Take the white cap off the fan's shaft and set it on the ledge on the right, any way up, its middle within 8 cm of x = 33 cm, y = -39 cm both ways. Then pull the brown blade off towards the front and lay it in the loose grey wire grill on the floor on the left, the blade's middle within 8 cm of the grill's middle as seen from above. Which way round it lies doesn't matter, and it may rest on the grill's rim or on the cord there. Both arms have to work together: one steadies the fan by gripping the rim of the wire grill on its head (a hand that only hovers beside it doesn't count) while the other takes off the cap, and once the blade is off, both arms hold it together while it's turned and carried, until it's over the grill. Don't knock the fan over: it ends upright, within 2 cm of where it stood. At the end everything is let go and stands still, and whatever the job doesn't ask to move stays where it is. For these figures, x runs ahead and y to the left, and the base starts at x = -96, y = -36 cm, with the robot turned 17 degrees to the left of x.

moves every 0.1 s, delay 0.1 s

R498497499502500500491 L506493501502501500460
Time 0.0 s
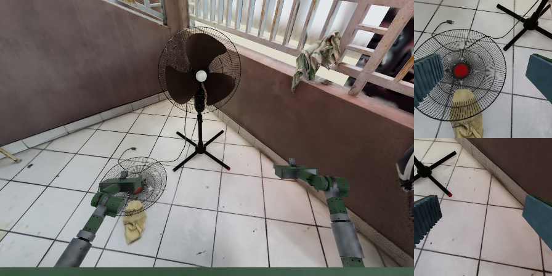C545 R597691383499567574600500501086e603657247 L403705374502567574600496501086e397659237 E500545

R496494498504499499490 L512487502503503501460
R494490496507499498500 L521475504506505502474
R493487496509499498500 L528466505509507503494
R490485494512499498500 L533460506510509503500
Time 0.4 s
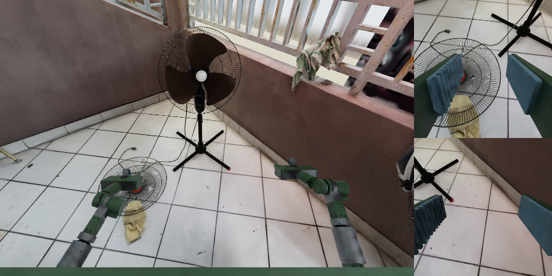C545 R595687383499561579600499502076e603658243 L409696375505561579600497496045e398659235 E500545

R487481493514498497500 L538455506511509503500
R485479491515498496500 L540452507512509503500
R485476491517498496500 L541453507512510503500
R483475490518498496500 L540452507512510503500
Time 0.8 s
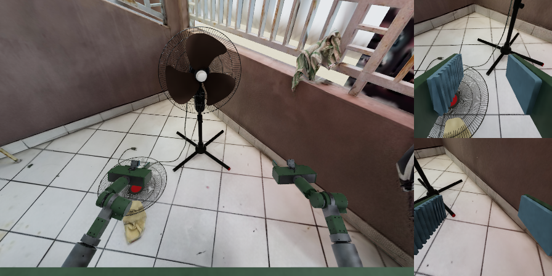C545 R590678381500542591600494503076e601659232 L425677378514547587599503483045e401659234 E500545

R483475490518498496500 L540452507512510503500
R484476491517497496500 L539453507512509503500
R484475490518497496500 L540452507512509503500
R484475490518498496500 L541451507512510503500
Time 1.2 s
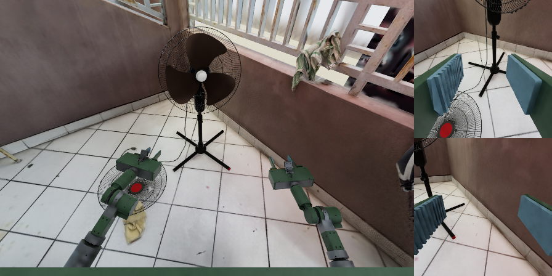C545 R583666377498516599599488504076e598658223 L442656380524532592595511471045e402659237 E500545

R484475491518498496500 L541451507513510503500
R483475491518498497500 L540451507513509503500
R483474491518498497500 L540451507512509503500
R483474491518498496500 L541451507512509503500
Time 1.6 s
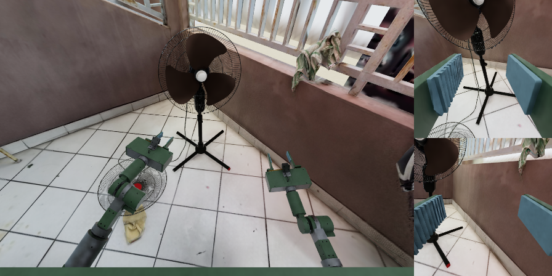C545 R577655374495488599598482502076e596658219 L459635383536516592590520461045e402658246 E500545

R483474491518498496500 L541451507513510503500
R483474491517497496500 L541450507513510503500
R483474491517497496500 L540450507513509504500
R486477492516498497500 L541451507512509504500
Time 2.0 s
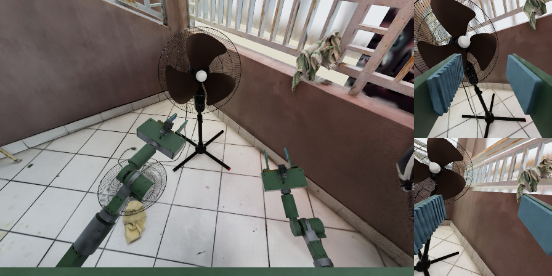C545 R570644370491463593597476500076e593659221 L475613385548500588583531454045e403655260 E500545

R487480493514499497500 L540452507512509503500
R489483494512499497500 L535457506511508503500
R491486495509499498500 L529463505510507503500
R494490497506499499500 L521475504507505502500
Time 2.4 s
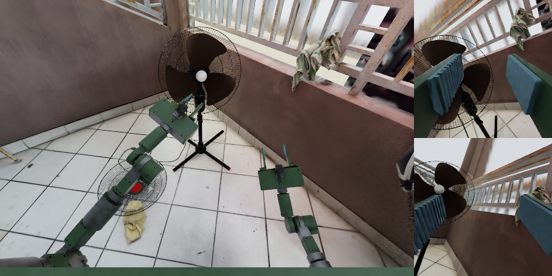C545 R565636367488447584596473497076e592659225 L491594387559488580576542451045e403650275 E500545

R495493498505499499500 L514485503504503502500
R497497499 L507494503
L503499502
L501502501
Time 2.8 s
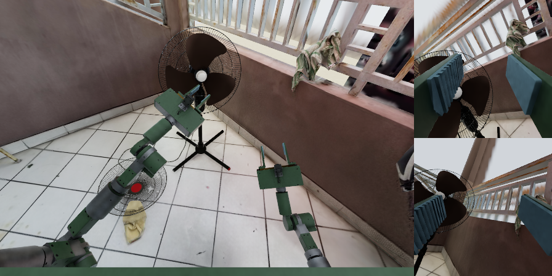C545 R564633367486442580596472496076e591659228 L496587388562484577574545450045e404646281 E500545

L500502501
L501502501
L501502501
L501502502
L501502502
L501502501
L501502501
L501502501
L501502501
L501502501
L500502501
hold
B505500502
B510501505
B515501508
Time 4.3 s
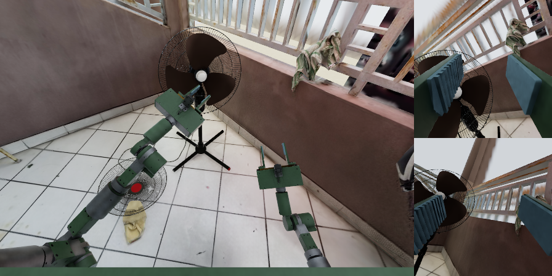C545 R563633366486442580596472496076e591659228 L496588388562485577573546450045e403646282 E500545

B518501510
B519502510
B519502511
B519503511
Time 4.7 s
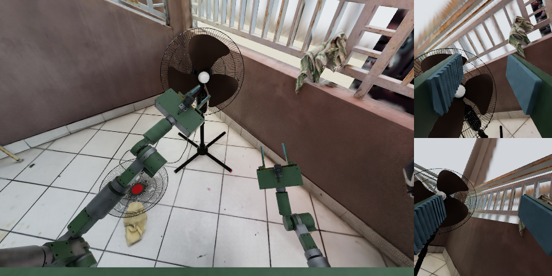C545 R563633366486442580596472496076e591659228 L496588388562485577573546450045e403646281 E500545

B519503511
B519503511
B519503511
B519502511
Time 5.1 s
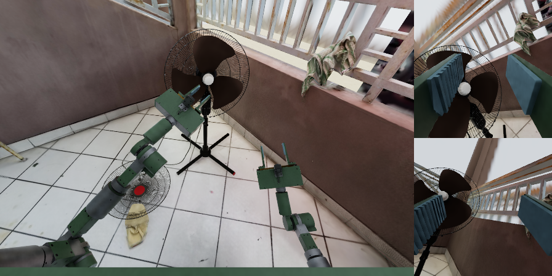C545 R563633366486442580596472496076e591659228 L496588388562485577573546450045e403646281 E500545

B519502511
B519502511
B519503511
B519503511
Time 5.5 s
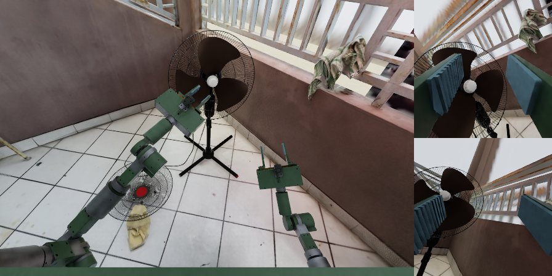C545 R563633366486442580596472496076e591659228 L496588388562485577573546450045e403646282 E500545

B520503510
B520503510
B520502511
B519502511
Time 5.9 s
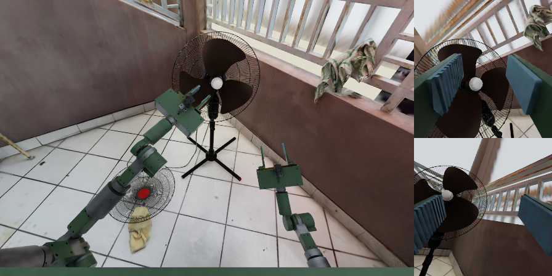C545 R563633366486442580596472496076e591659228 L496588388562485577573546450045e403646281 E500545

B519502511
B519503511
B519503511
B520503511
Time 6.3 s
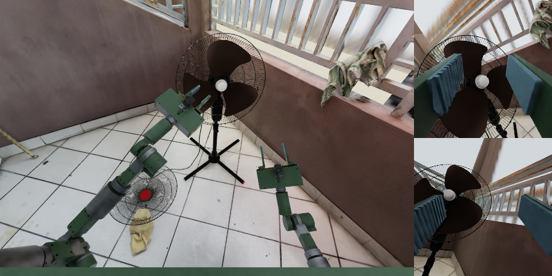C545 R563633366486442580596472496076e591659228 L496588388562485577573546450045e403646282 E500545

B520503511
B520503511
B519503511
B519502511
